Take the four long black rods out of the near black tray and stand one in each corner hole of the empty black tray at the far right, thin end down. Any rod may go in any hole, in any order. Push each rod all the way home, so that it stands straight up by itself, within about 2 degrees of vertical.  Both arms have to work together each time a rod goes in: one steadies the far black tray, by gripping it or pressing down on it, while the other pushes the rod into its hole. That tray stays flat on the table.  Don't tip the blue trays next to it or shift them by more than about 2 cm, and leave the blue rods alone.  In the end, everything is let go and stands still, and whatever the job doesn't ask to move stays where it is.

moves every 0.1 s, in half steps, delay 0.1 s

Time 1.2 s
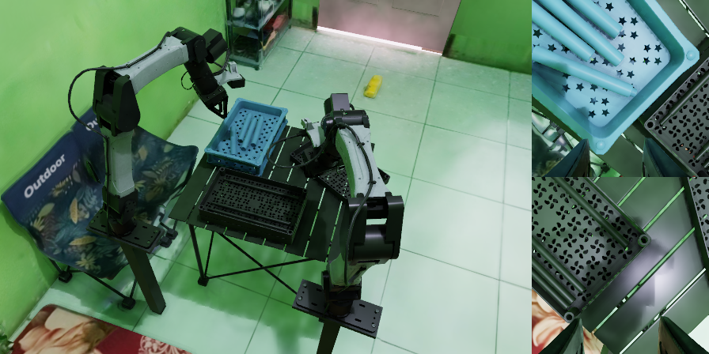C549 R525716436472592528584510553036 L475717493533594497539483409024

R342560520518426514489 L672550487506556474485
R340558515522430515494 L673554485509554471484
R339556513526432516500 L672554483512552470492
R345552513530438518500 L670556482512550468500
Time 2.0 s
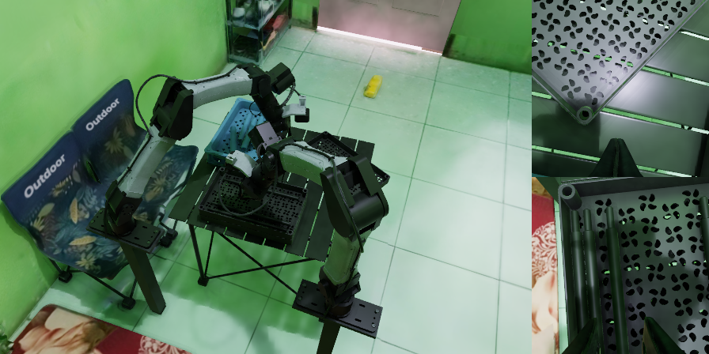C549 R483739437449584517536503593026 L525741489549586487489492401000

R469540507511488511500 L605558485514530469500
R478516507507492509500 L568548490509522478500
R481502505506492507500 L543540495505514482500
R485496501504494506500 L524526492500510489500
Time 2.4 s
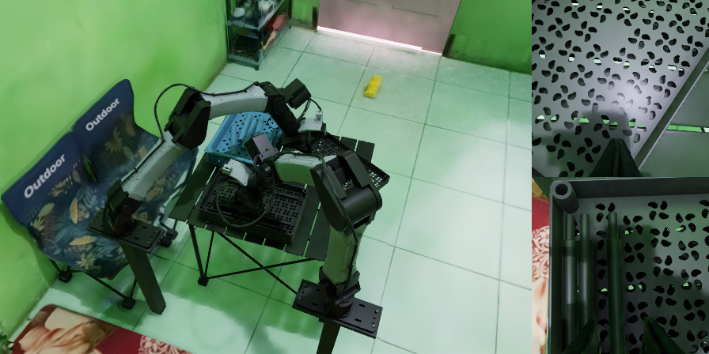C549 R480744438447582519534500594026 L536749488556582488479500402000

R489498496500494504500 L515518489498508493500
R490502494499494502500 L513510488496508494500
R490502492499494502500 L510512487495508496500
R492502493 L508512486495508496500
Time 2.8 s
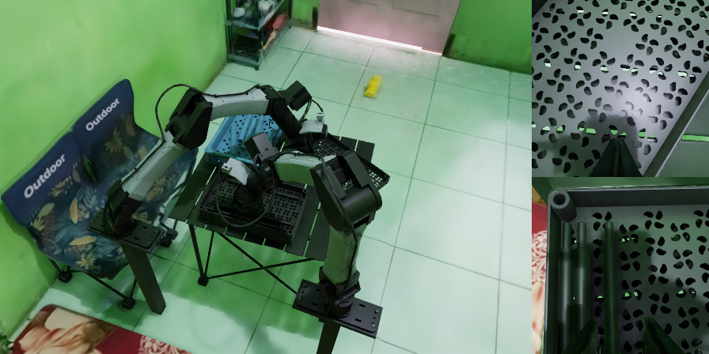C549 R480744439445581520533499594026 L537750489558581488478502402000

R494502493 L506514485494508498500
R497502497 L505514487496506499500
R499504497 L502514488
L501508492
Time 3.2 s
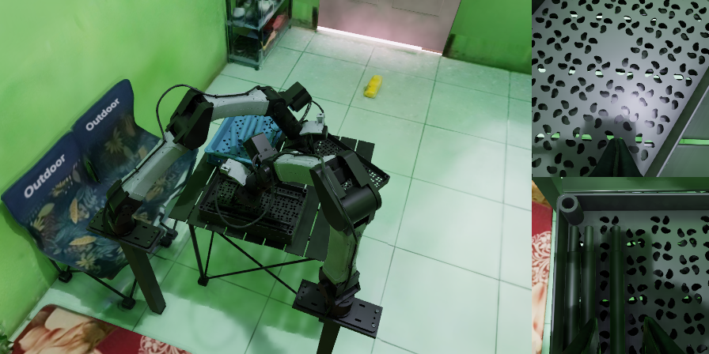C549 R479744438445581519531500595026 L537751488558580486476500403000

L502502494
hold
hold
hold
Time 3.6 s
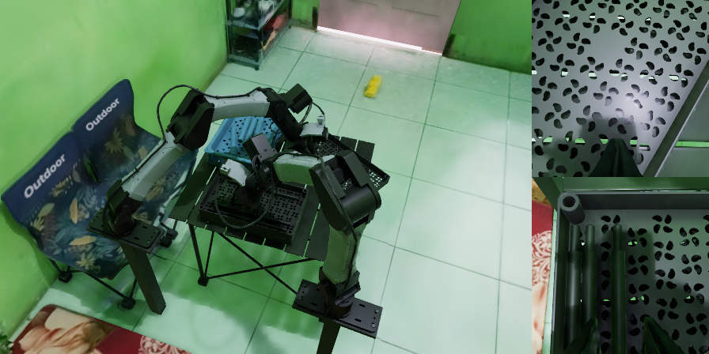C549 R479744438445581518531500595026 L538752487558580485475500403000

hold
R502514501 L499510502
R502526501497498501500 L499518502
R504540501 L499530502
R502546505 L498538499
R502538507 L500540500
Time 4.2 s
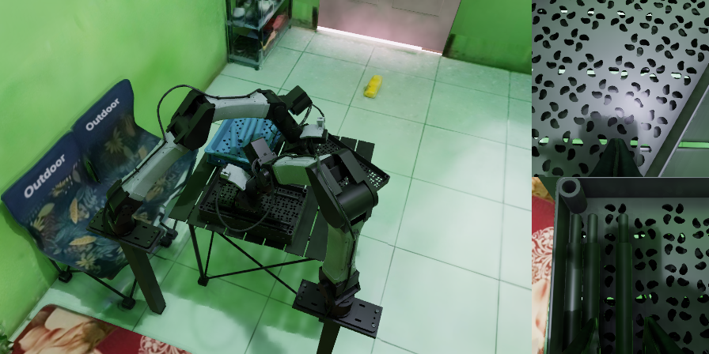C549 R479750436445582516530502595026 L538755487558580485475500403000

R500530511 L501538503
R498520512 L503532503
R503526508 L503528503
R505518504 L499522502
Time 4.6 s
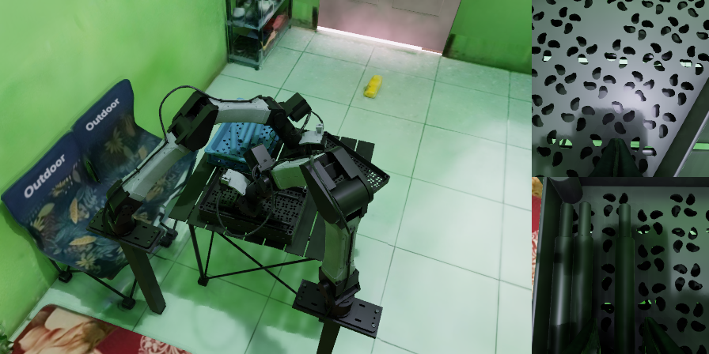C549 R478755437444581516529501596026 L538760487558580485475500403000

R507504505 L496520500499498502500
R507500505 L490522498497498507500
R507500505 L486524497496498509500
R505500504 L486524497496498509500
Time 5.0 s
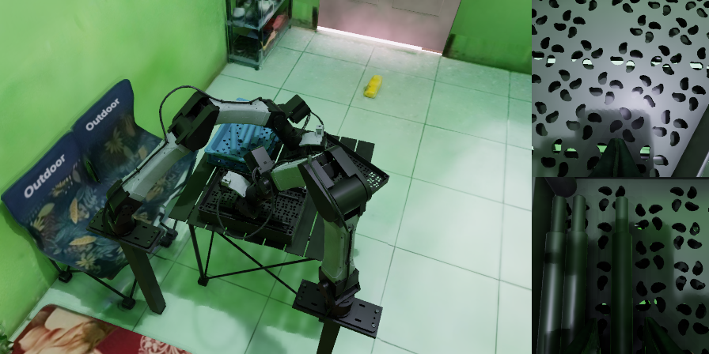C549 R478755437443581517529501596026 L538761487559579485475501403000

R505500504 L486522497496498509500
R505500504 L486520497496498509500
R505500504 L486520497496498509500
R505500504 L486520497496498509500
R504500501 L486520497496498509500
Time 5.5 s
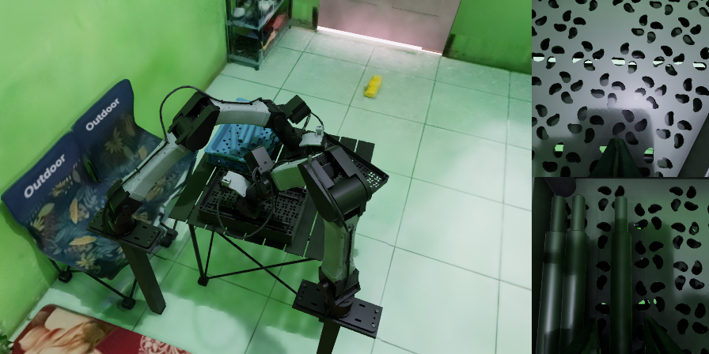C549 R478755438444581517530501595026 L538762487559579485475501403000

L486520497496498509500
L486520497496498509500
L488518498497498507500
L488518498497498507500
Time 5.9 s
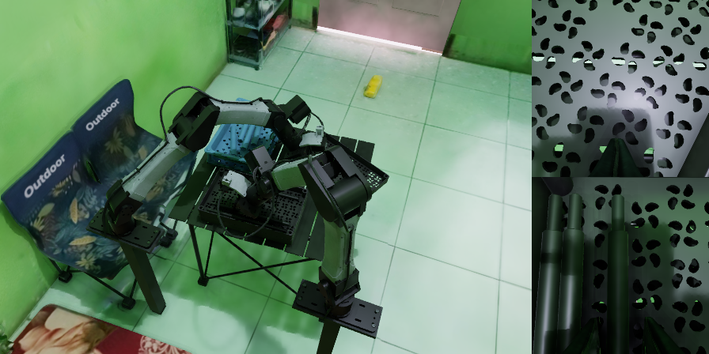C549 R479755438444581517530501595026 L538762487559579485475500403000

L488518498497498507500
L488518498497498507500
L488516498498498506500
L488516498498498506500
L488516498498498506500
L488516498498500506500
L488516498498500506500
L490516498498500506500
L490516498498498506500
L490516498498500506500
L490514498498500506500
L491514496498500506500
L491514496498500506500
L491514496498500506500
R502500501500500500474 L491514496498500506500
R502500501500500500474 L491514496498500506500
R500500500500500500490 L491514496
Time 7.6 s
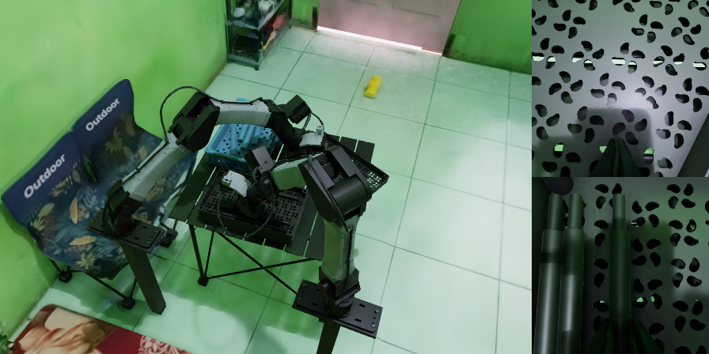C549 R479755438444581516530501595011 L538762487559580485475500403000

R499500502500500500490 L491514496
R499500502500500500490 L491514496498500506500
R499500502 L491514496
R499500502 L491514496
R499482502 L491514496
R499464502 L491514496
R501436503 L491514496
R498410506 L491514496498500506500
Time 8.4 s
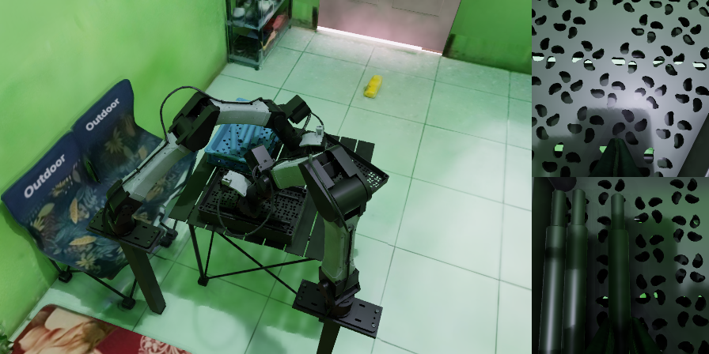C549 R479754436446583513530504595011 L538762487559580485475500403000

R509390514501514509490 L491514496
R523390518494528510490 L491514496
R549406517480548512490 L491514496
R561418515469562514490 L491514496
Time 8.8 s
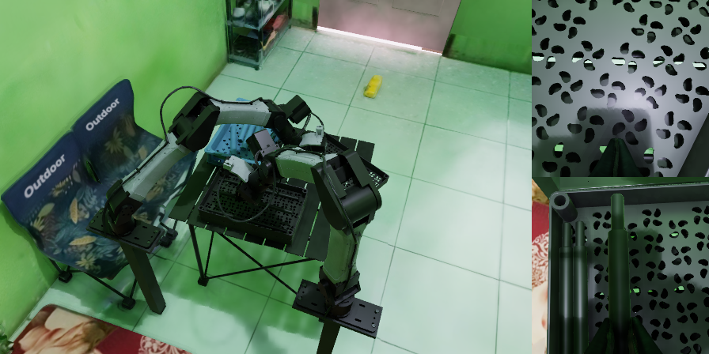C549 R483740440445582518540506592011 L538762487559580485475500403000

R568430513462572515490 L491514496
R567436511459576516490 L491514496498500506500
R565446510459578516490 L491514496
R563452509459578516490 L491514496
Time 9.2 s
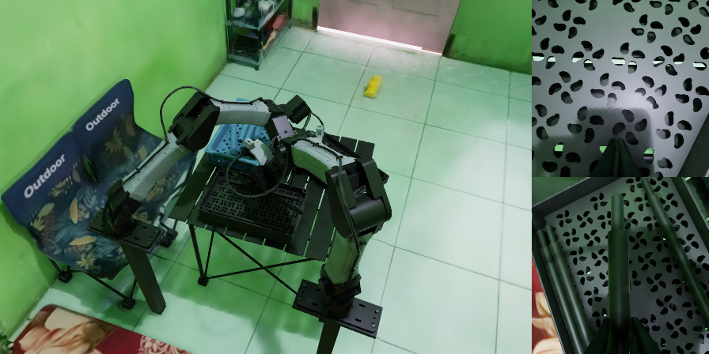C549 R495732442450584521569524568011 L538762487559580485475500403000

R563458509459578516490 L491514496498500506500
R562462511459578516490 L491514496
R560468510461578517490 L491514496
R558472510461578517490 L491514496
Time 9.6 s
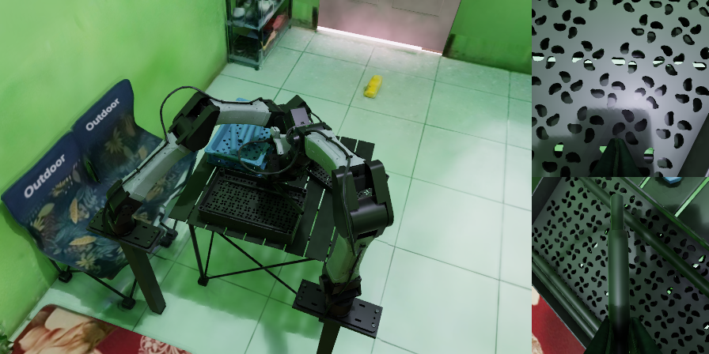C549 R507729444455587521588539528011 L538762487559580485475500403000

R558478510461578517490 L491514496
R558480510461576517490 L491514496
R556486511460576519490 L491514496
R553494512459576518490 L491514496498500506500
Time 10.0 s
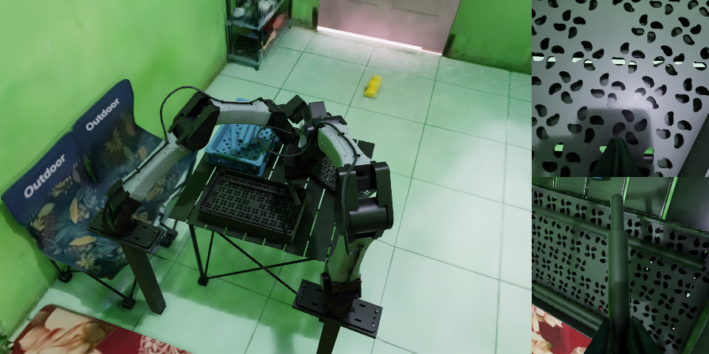C549 R518727446459589521588545484011 L538762487559580485475500403000

R554498510459578518490 L491514496
R553500512459578518490 L491514496
R554498510460578519490 L491514496
R553498512460578519490 L491514496
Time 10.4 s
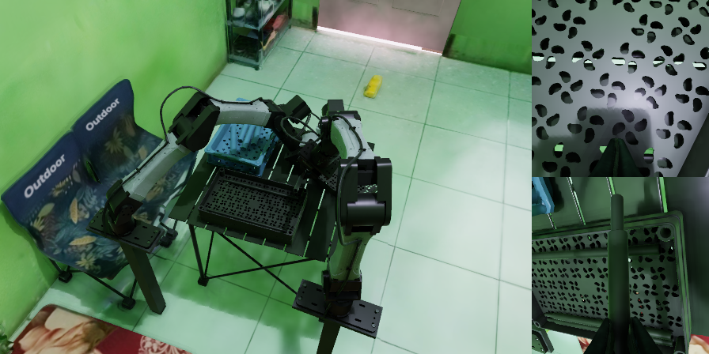C549 R528728447460590517570542443011 L538762487559580485475500403000

R554498510460578519490 L491514496
R556498511461580517490 L491514496
R556496511463580518490 L491514496
R557496509463580518490 L491514496
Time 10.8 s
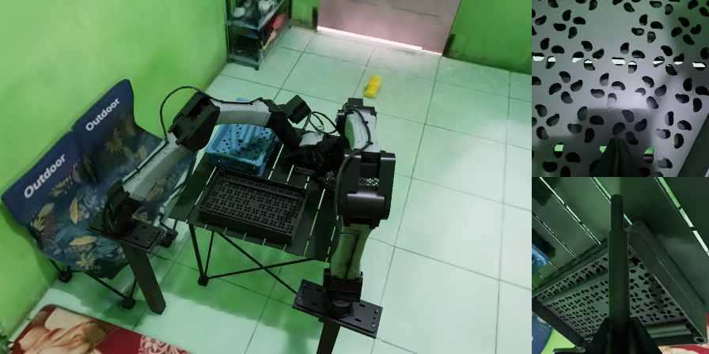C549 R539729449461591515538531413011 L538762487559580485475500403000

R557494509463580518490 L491514496
R557494507463582518490 L491514496
R557492507466580517490 L491514496
R556490505468580517490 L491514496
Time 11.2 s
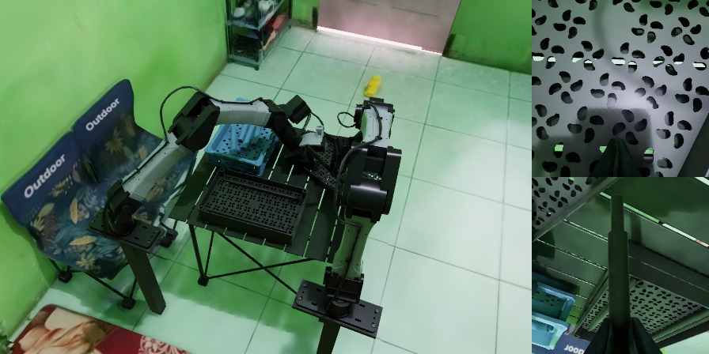C549 R549729450461591515498516401011 L538762487559580485475500403000

R547494505473570515490 L491514496
R539502504477560515490 L491514496
R522524504483544511490 L491514496
R513540505488530508490 L491514496498500506500
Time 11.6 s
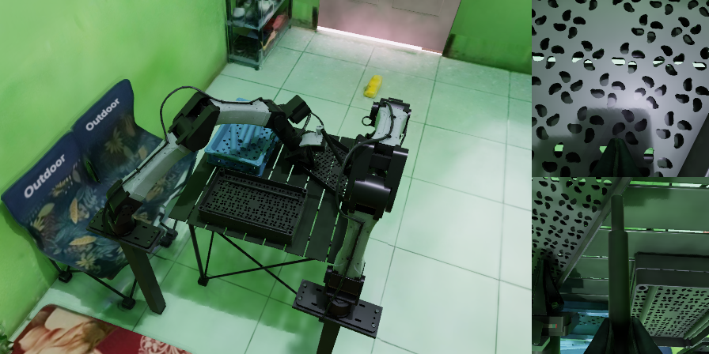C549 R557729450461591516467503406011 L538762487559580485475500403000

R505548504493518506490 L491514496
R500552504496510505490 L491514496
R500536506501506503490 L491514496
R501520509 L491514496
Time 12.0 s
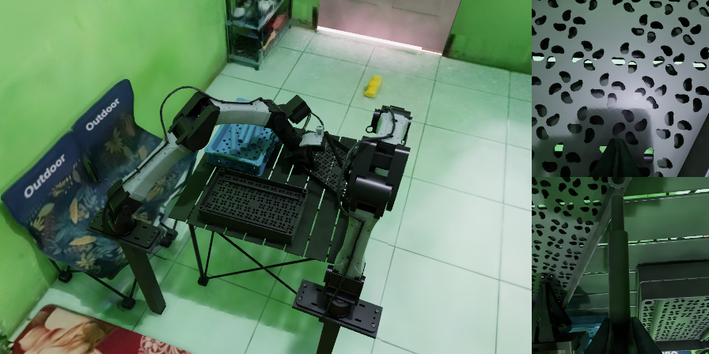C549 R558736450460590515461499408011 L538762487559580485475500403000

R499508508 L491514496
R500506506 L491514496
R499506502 L491514496
R497506501 L491514496
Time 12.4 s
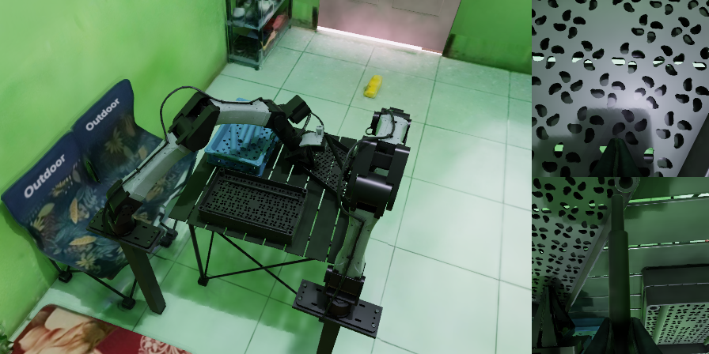C549 R558736451460590517461500408011 L538762487559580485475500403000

R498504499 L491514496
L491514496
L491514496
L491514496
